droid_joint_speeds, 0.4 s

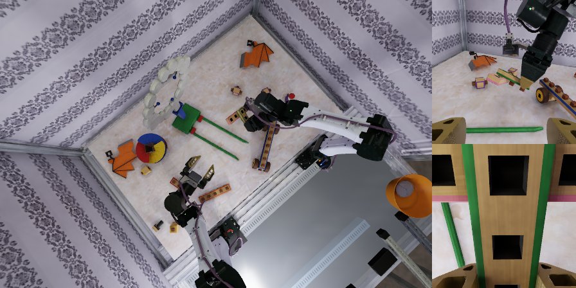R joints 20 86 56 -33 -19 27, 308 -126 102, 28 46 -84, 4 -88 -47, 31. L joints -1 80 30 46 72 1, 296 130 219, 26 -96 -3, -96 -26 5, 55. Camera 259 98 950, 9 -6 -99, -65 -76 -1

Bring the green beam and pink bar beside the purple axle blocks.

[-0.03, 0.36, 0.33, -0.43, 0.34, -0.48, 1.00, 0.00, 0.00, 0.00, 0.00, 0.00, 0.00, 0.42]
